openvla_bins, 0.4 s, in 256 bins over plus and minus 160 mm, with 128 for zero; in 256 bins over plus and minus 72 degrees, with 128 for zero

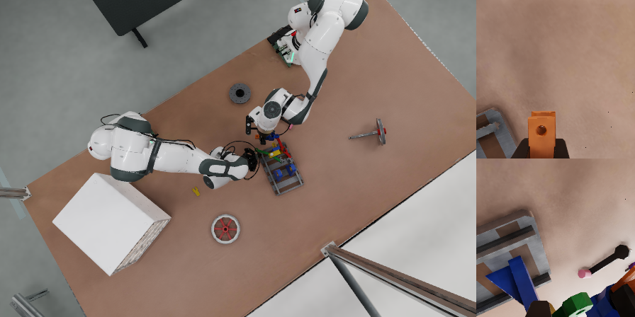R 106 -18 1382, 66 -34 67, -25 -94 -23, 0. L 119 -114 1393, -4 21 98, 3 -98 21, 18. Camera 1466, -1 -18 -98

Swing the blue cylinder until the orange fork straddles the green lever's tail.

131 122 129 128 128 128 0 128 128 128 128 128 128 0
